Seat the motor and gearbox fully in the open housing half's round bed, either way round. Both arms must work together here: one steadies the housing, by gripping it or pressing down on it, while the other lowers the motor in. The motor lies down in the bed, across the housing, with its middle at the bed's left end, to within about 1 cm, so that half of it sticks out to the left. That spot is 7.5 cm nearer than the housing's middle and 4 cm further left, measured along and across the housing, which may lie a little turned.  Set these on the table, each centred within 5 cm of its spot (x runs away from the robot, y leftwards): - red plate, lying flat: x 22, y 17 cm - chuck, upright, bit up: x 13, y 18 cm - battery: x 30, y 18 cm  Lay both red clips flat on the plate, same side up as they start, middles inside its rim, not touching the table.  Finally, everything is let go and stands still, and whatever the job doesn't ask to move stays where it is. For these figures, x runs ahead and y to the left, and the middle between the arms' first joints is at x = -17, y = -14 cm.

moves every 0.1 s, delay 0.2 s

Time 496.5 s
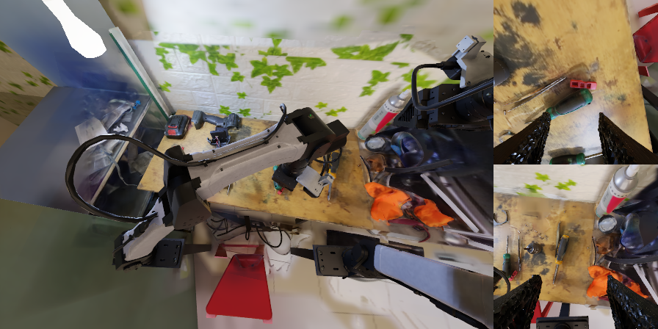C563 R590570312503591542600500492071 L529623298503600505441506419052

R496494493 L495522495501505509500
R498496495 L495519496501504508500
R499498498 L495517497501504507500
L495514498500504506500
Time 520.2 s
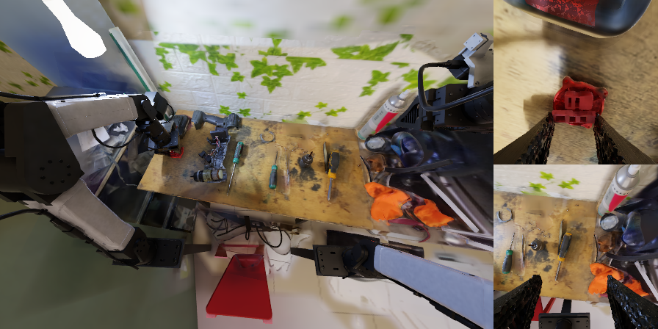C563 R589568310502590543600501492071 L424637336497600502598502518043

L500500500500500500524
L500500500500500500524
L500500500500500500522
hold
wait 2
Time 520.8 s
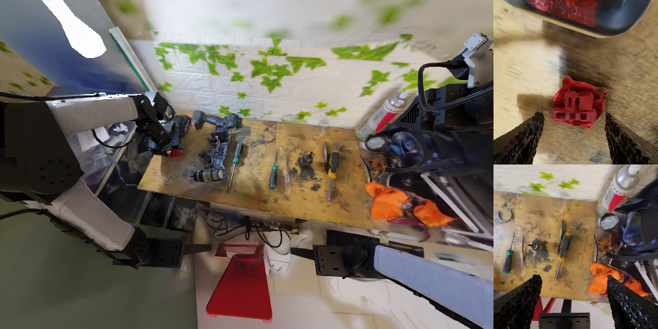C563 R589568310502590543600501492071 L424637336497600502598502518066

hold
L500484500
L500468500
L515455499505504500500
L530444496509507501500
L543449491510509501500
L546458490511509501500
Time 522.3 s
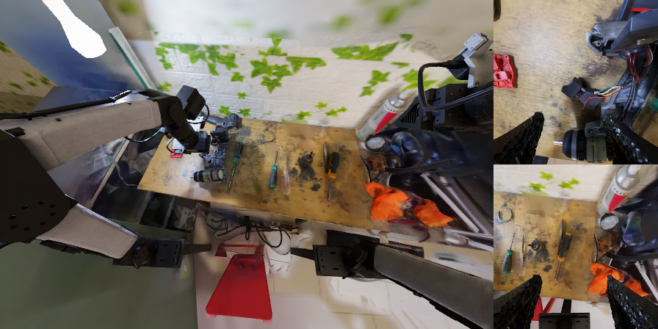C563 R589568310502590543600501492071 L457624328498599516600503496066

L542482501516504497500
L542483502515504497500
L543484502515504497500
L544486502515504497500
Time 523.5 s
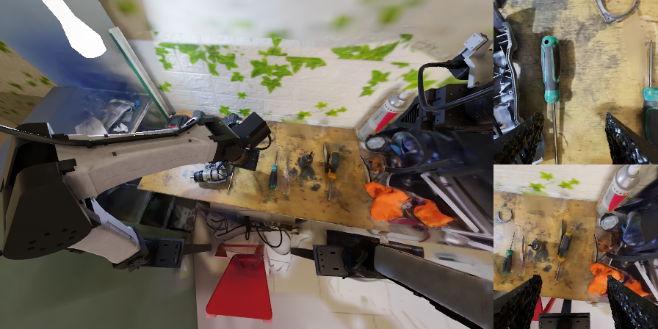C563 R589568310502590543600501492071 L498624319508591540596504473066

L555482506514505493500
L555481506514505492500
L555481504514505492500
L554481504514505492500
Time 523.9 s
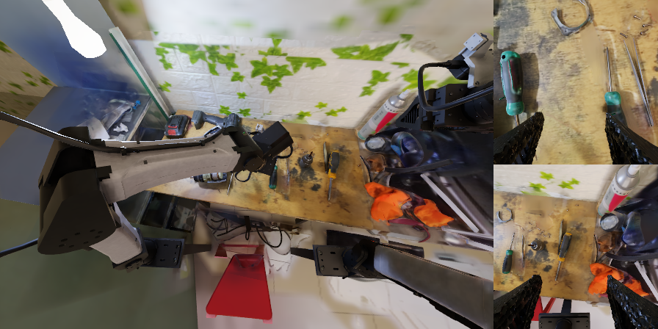C563 R589568310502590543600501492071 L513624318513588546594504465066

L555481504514505492500
L555481504514505492500
L554481504513505492500
L549480504513505492500
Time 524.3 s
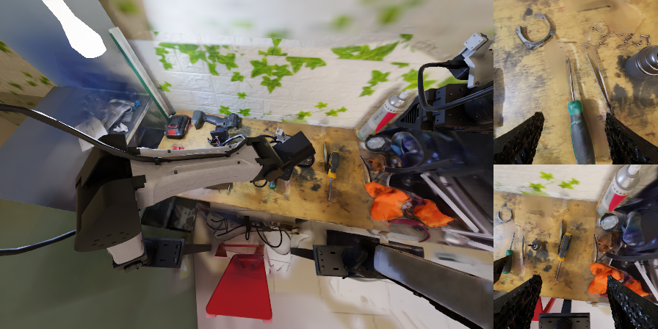C563 R589568310502590543600501492071 L527625315520583551591503459066

L541480504511505493500
L535480505511504493500
L532480506510504494500
L529481506509503494500
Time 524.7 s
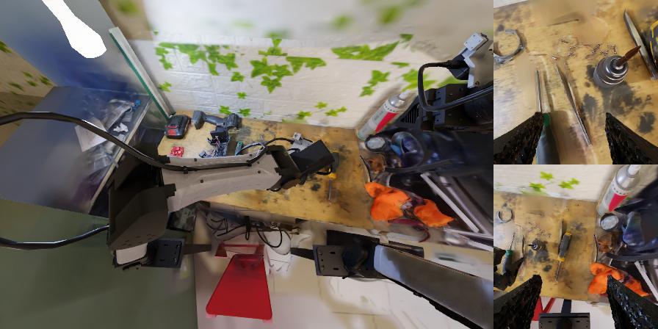C563 R589568310502590543600501492071 L538625314525580555589503455066

L527481505509503494500
L524482504508503494500
L523481504508502495500
L523481504508502495500
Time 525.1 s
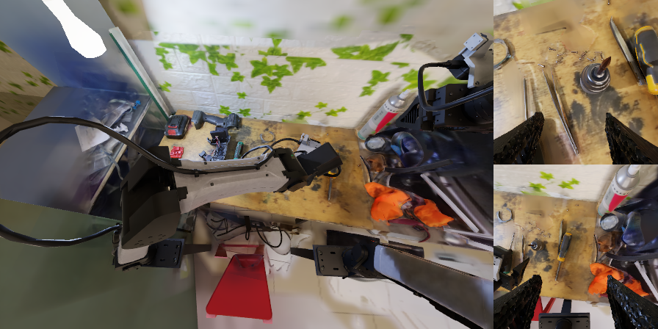C563 R589568310502590543600501492071 L543625314528578556588503453066

L523481505508502494500
L520482504507502495500
L518482505507502495500
L516481505507501495500
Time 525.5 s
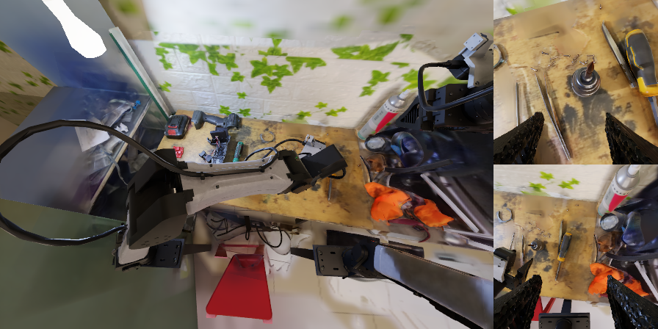C563 R589568310502590543600501492071 L546625314529577557587503452066

L514482505506501495500
L514482505506501495500
L514482505506501495500
L514482505506501495500
L512484504505501496500
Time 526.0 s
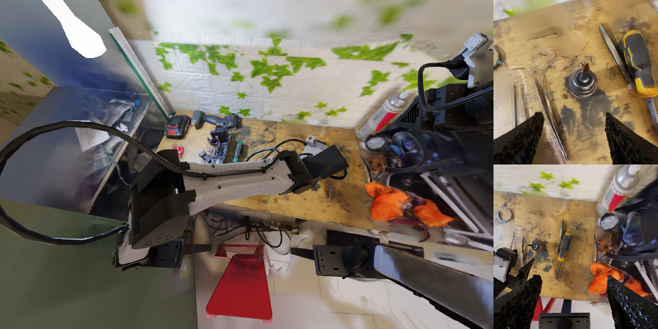C563 R589568310502590543600501492071 L547624314530576558587503451066

L508489503504500497500
L503496502
hold
L499502500
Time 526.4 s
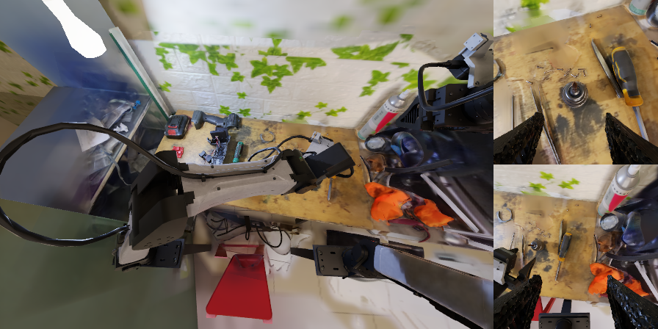C563 R589568310502590543600501492071 L550620315534571561587501451066

L499502500
L499502499
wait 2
L505508510
L509513518
L511516523
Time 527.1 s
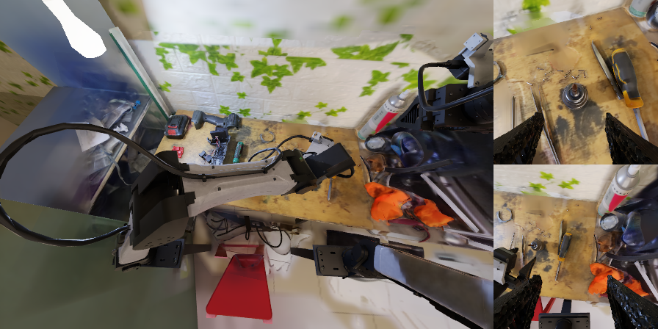C563 R589568310502590543600501492071 L550620315533571562587502451066

L507512518
L503510516
L502507513
L504508510
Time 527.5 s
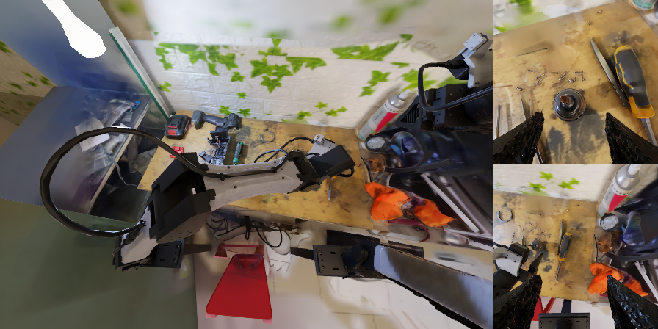C563 R589568310502590543600501492071 L553627319532572562587504451066

L503509509
L502509508
L501509508
L501509509
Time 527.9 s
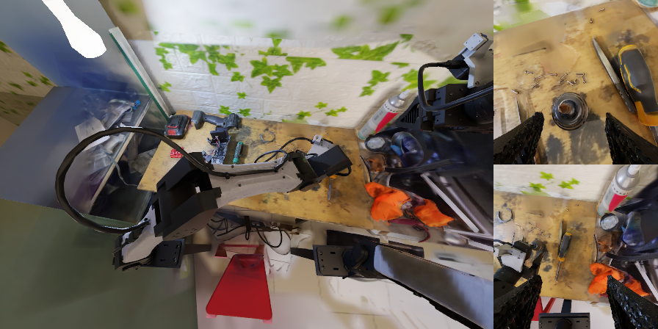C563 R589568310502590543600501492071 L554629320532571562587504451066

L500511508
L499511507
L499507507
L499505506
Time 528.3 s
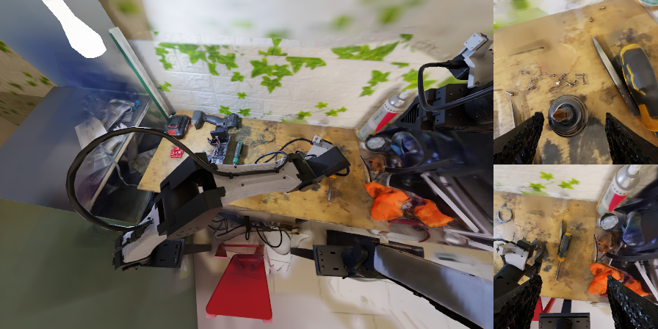C563 R589568310502590543600501492071 L555632321533571563587504451066

L498504505
L498504505
L498504505
L497504505
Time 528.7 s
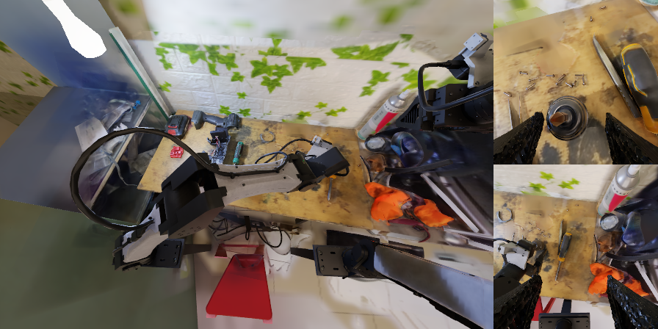C563 R589568310502590543600501492071 L555632321533570563587503451066

L497504505
L498504503
L499504500
L500503497
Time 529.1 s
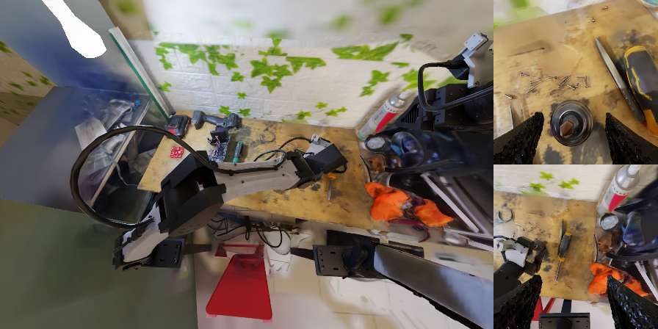C563 R589568310502590543600501492071 L555632323534571562587502451066

L500503497
L499502498
L499502498
L499502498
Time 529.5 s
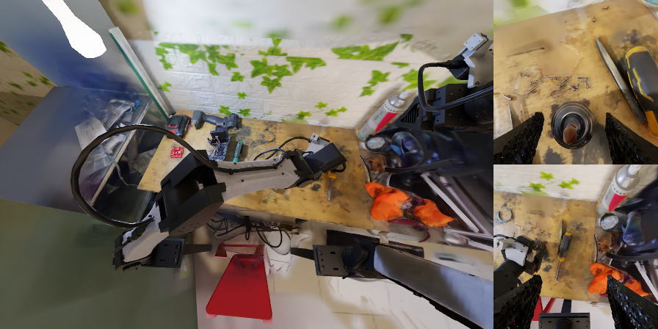C563 R589568310502590543600501492071 L555632323534571561587501450066

L499502498
L499502498
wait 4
L500500501500500500460
L500500501500500500460
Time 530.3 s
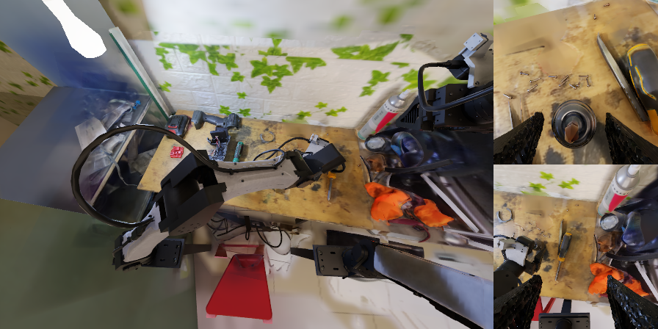C563 R589568310502590543600501492071 L554633323534572561587502450066

L500500500500500500460
L500499500500500500462
L500499500500500500462
L500500500500500500462
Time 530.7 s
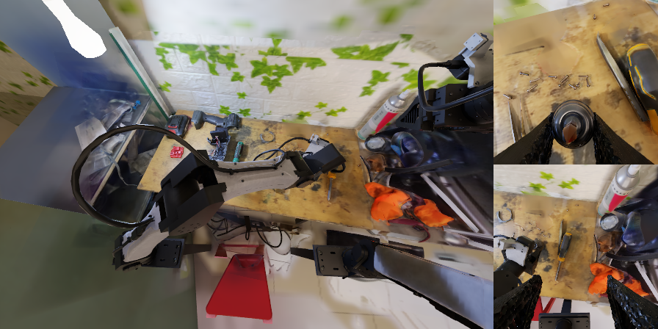C563 R589568310502590543600501492071 L555633323534572561587502450039

L500483500
L500467500
L496445500
L493423501
L496426501501500497490
L485426501502500495490
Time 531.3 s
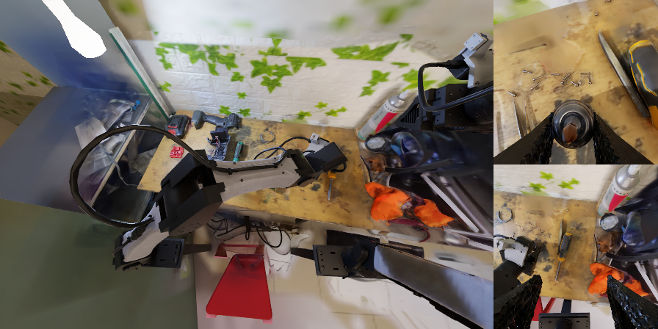C563 R589568310502590543600501492071 L553631322530575559586505450039

L472428501503500494490
L462429501503499494490
L470437504503499494490
L470446507504499493490
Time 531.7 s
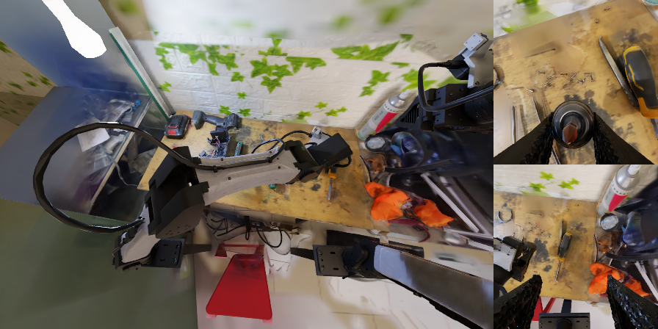C563 R589568310502590543600501492071 L547621320529576558586506449039

L464458504503500494490
L456464502503500494490
L472459505504500491490
L477453508506499488490
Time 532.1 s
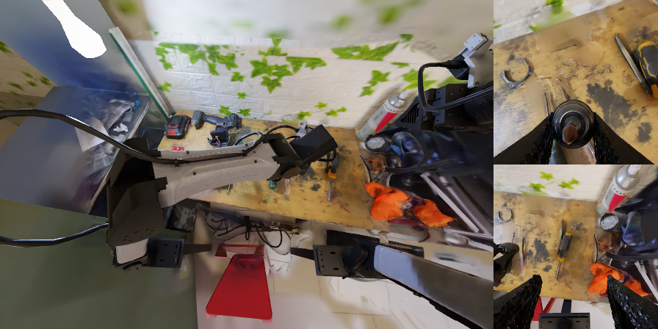C563 R589568310502590543600501492071 L533619319526578557586508450039

L477452508507500486490
L467458505506500488490
L476459507506500489490
L478459509507500488490
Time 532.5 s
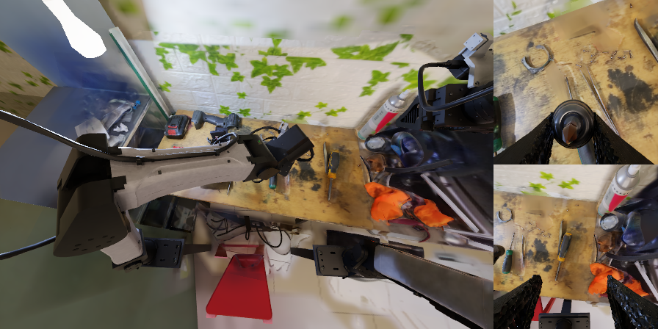C563 R589568310502590543600501492071 L521618319526578556586508450039

L476461508507501488490
L467465505506501489490
L476463507506500489490
L478463508507500489490
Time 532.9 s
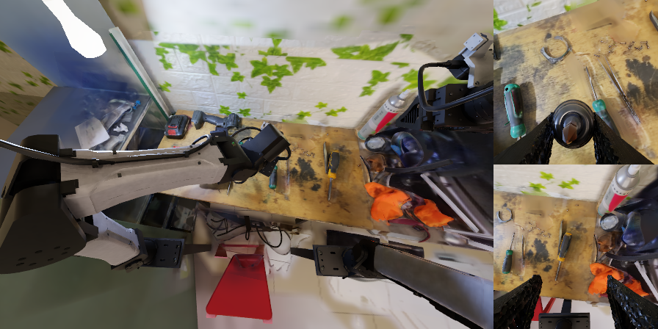C563 R589568310502590543600501492071 L509618319526578556587507450039

L477465506507501489490
L468469504506501490490
L476468506506501490490
L477467507507501490490
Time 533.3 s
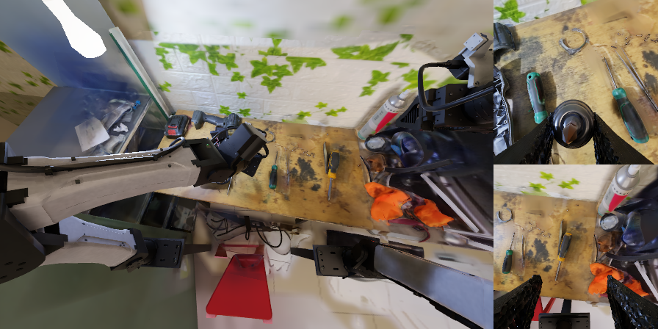C563 R589568310502590543600501492071 L498617319526578556587506451039

L476469506507502490490
L468472504507502491490
L477471506507501491490
L478471506508502491490
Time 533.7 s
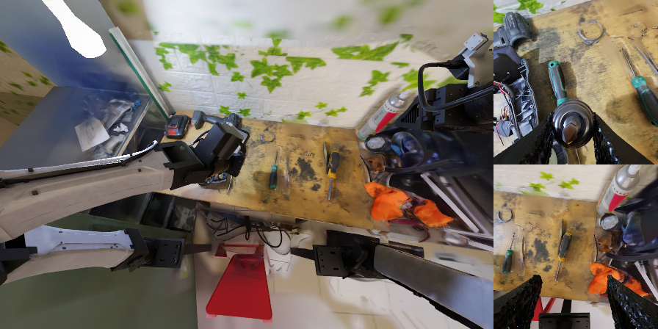C563 R589568310502590543600501492071 L486617319527578556588505452039

L477472505507503491490
L467475504507503492490
L477474505507502492490
L478475504507503493490
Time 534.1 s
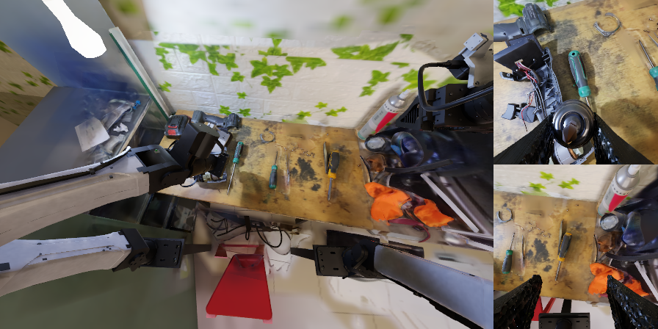C563 R589568310502590543600501492071 L474616319527578557588504453039

L476478502507504493490
L466480501506504493490
L474479502507503494490
L477479501507505494490
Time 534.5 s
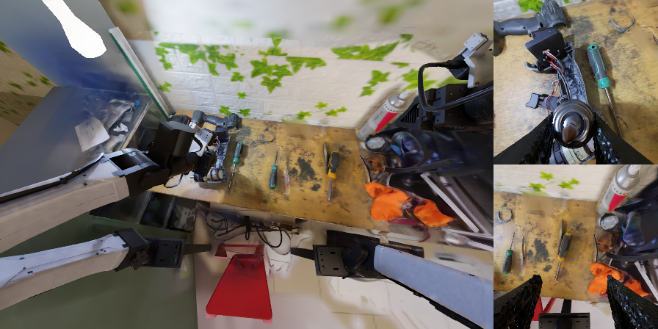C563 R589568310502590543600501492071 L463616319527577558589502455039

L475482498505506495490
L467485497505505496490
L475484498505504496490
L478486495505507497490
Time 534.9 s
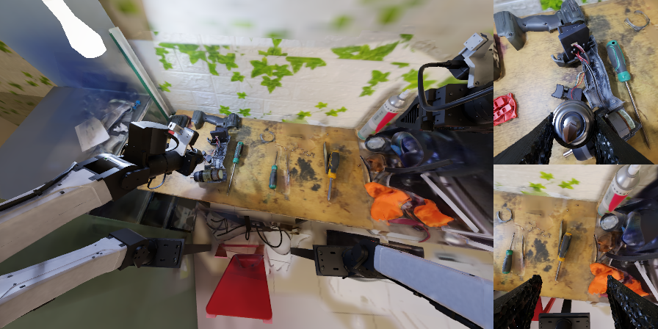C563 R589568310502590543600501492071 L451615321528575560590501457039

L476488495504507496490
L467489495504506496490
L478488495505506497490
L482490494505508497490
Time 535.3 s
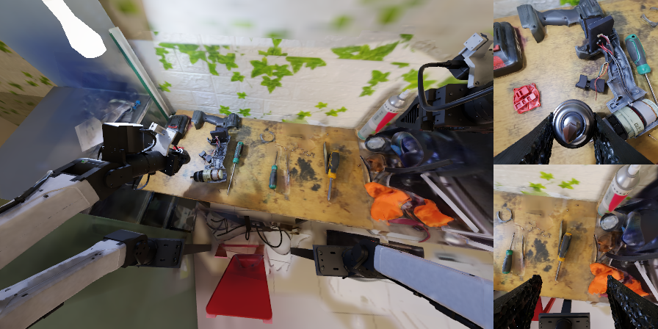C563 R589568310502590543600501492071 L438616321527575560591501458039

L480493494505509497490
L471496495505508496490
L480495496505507497490
L491507495504509497490
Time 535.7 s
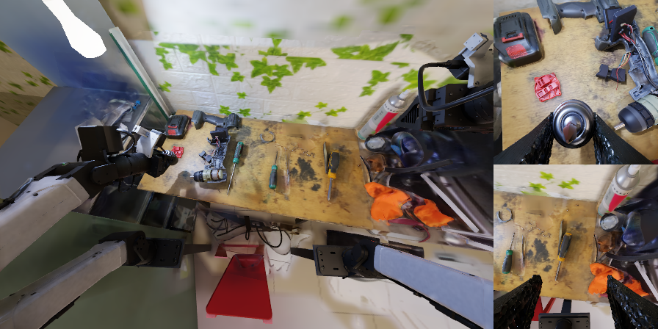C563 R589568310502590543600501492071 L426617320527574561591501459039

L498515495504510497490
L496518498504508496490
L493509504507506497490
L498500511511506498490
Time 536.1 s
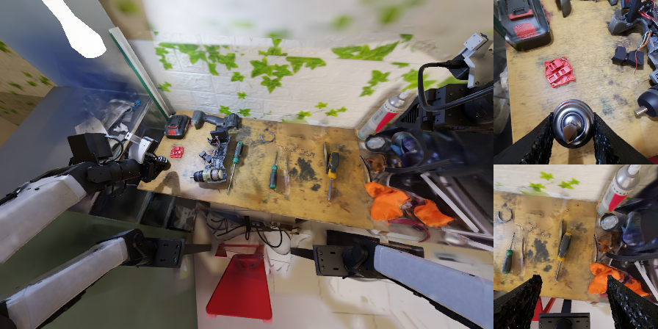C563 R589568310502590543600501492071 L421626316530577556590497456039

L503496512512506498490
L506497511511505498490
L505495510510504498490
L504494511509503498490
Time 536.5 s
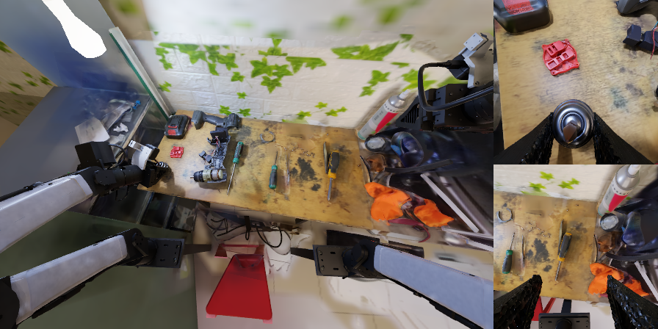C563 R589568310502590543600501492071 L420632316531577556589498454039

L504492509508503497490
L505495507506503497490
L505498504505503497490
L505501502504502497490
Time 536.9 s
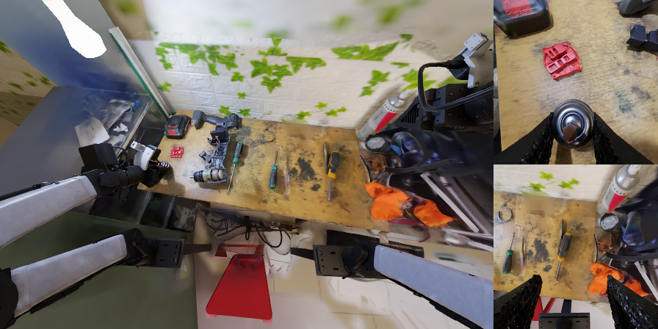C563 R589568310502590543600501492071 L420633318531574559589500454039

L505501500503502497490
L505501498502502498490
L505501497
L504501496
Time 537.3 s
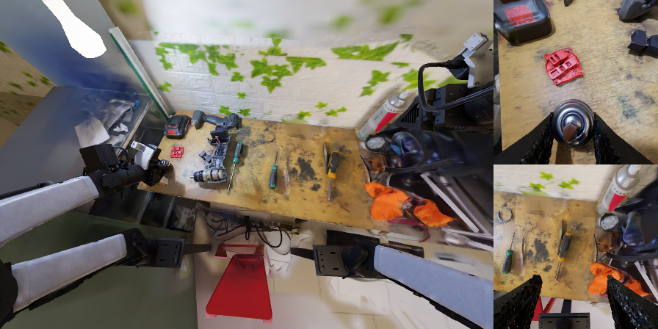C563 R589568310502590543600501492071 L420633320532572562588502453039

L504501495
L504501495
L504501495
L504501495
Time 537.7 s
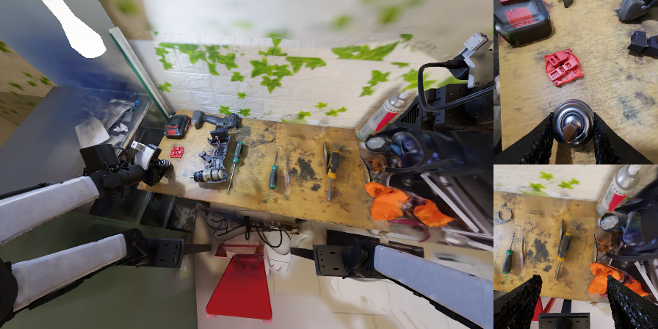C563 R589568310502590543600501492071 L420633320532571563588502452039

L504501495
L504501495
L504501495
L504501495
L504501495
L503501495
L502501497
L501501498
L501501499498500498530
L501501499498500498530
L501501499498500498525
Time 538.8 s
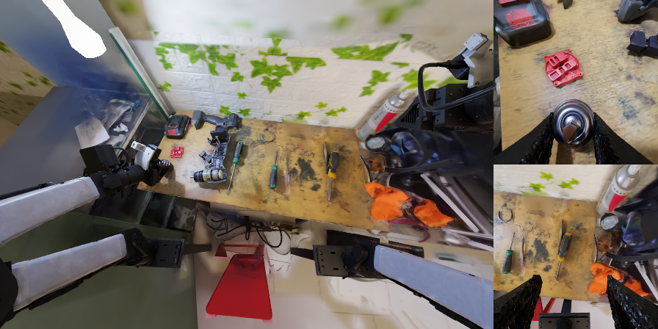C563 R589568310502590543600501492071 L420633320533571563588502452042

hold
L500498500
L500498500
L500481500
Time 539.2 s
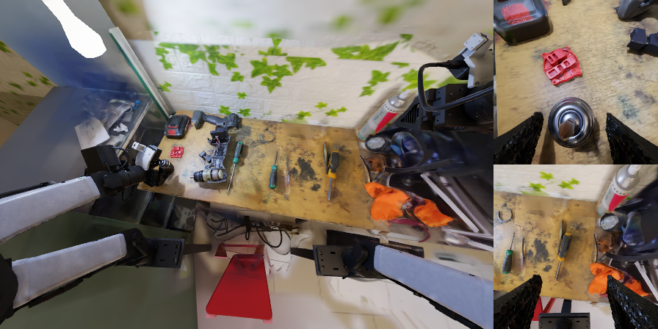C563 R589568310502590543600501492071 L420634320533571562588501452067

L500464501499498499500
L501441501500493501500
L501424501500488502500
L508426488496483502500
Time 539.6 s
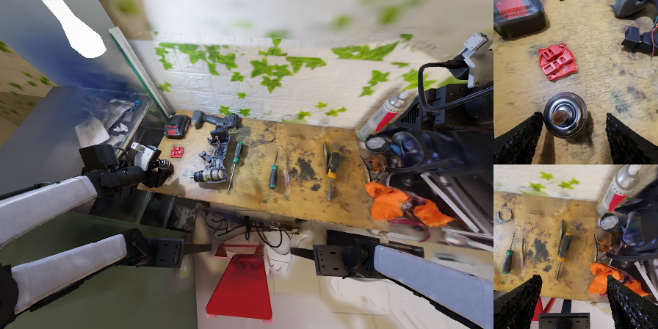C563 R589568310502590543600501492071 L420627319533572561588499453067

L513435475492480501500
L514450466489479501500
L511458463489478501500
L502474473491481501500
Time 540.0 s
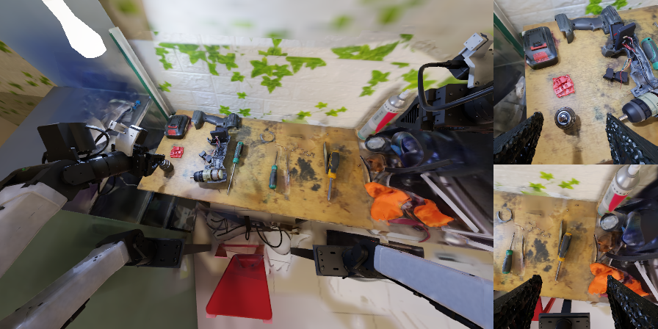C563 R589568310502590543600501492071 L426604315525572565592502462067

L493486484494484502500
L488493493497488502500
L490491499500491502500
L492487503503494502500
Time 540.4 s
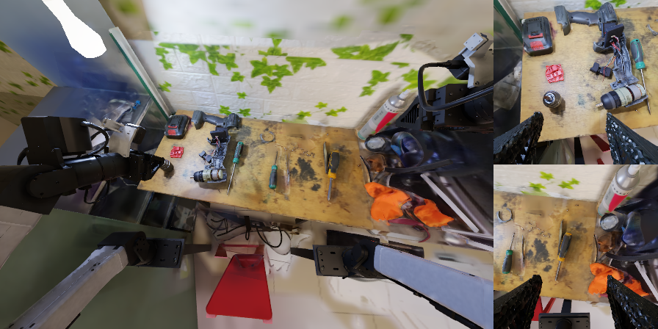C563 R589568310502590543600501492071 L429600308519579559596498472067

L494485505505495502500
L495486505505496502500
L497489504504498501500
L499493503503499501500
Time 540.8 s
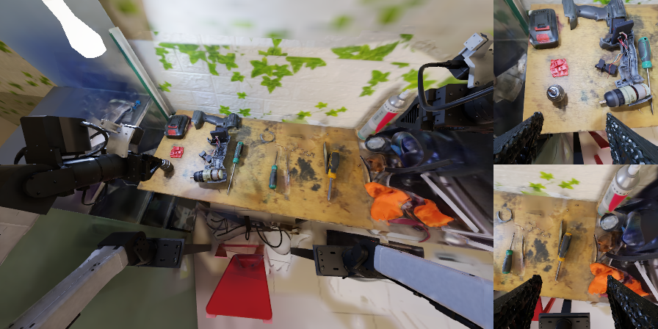C563 R589568310502590543600501492071 L427599308515579560597500477067

L500496502
L501498501
L502499501
L502499501
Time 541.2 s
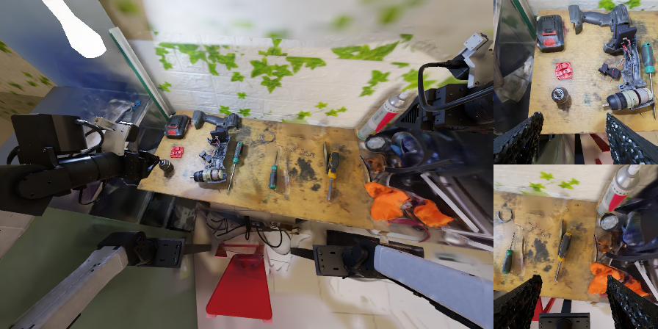C563 R589568310502590543600501492071 L426597309513578562598501479067

hold
hold
hold
hold
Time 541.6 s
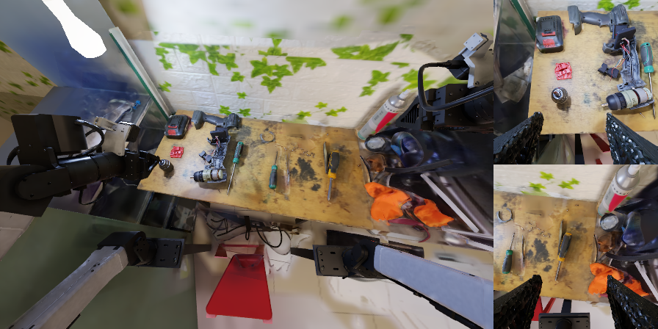C563 R589568310502590543600501492071 L427597309513578562598501478067

hold
hold
hold
hold
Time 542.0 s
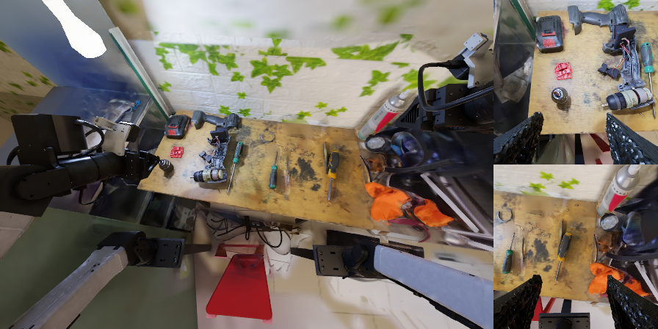C563 R589568310502590543600501492071 L427597309513578562598501478067

hold
hold
hold
hold
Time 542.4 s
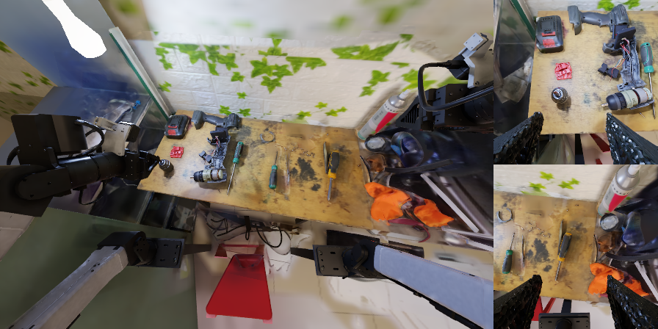C563 R589568310502590543600501492071 L427597309513578562598501478067

hold
hold
hold
hold
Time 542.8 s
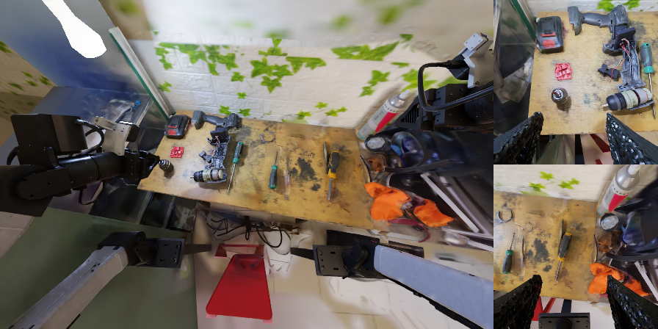C563 R589568310502590543600501492071 L427597309513578562598501478067

done
